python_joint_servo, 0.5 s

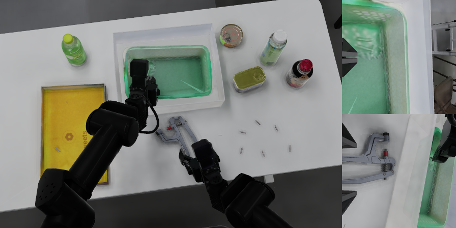R joints -1 -26 42 -102 -36 28 -28, 405 -63 41, 72 26 -65, 34 -94 0, 63. L joints -45 10 -58 -49 63 23 20, 627 57 61, 68 -19 -71, -18 -98 10, 3. Camera 144 24 1368, 27 -2 -96, -7 -100 0
right.servo_j([-0.020, -0.461, 0.737, -1.774, -0.627, 0.493, -0.482])
right.gripper.move(0.063)
left.servo_j([-0.792, 0.168, -1.009, -0.847, 1.094, 0.405, 0.357])
left.gripper.move(0.003)

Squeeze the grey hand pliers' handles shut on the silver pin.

left.servo_j([-0.813, 0.173, -1.064, -0.841, 1.143, 0.381, 0.363])
left.gripper.move(0.000)
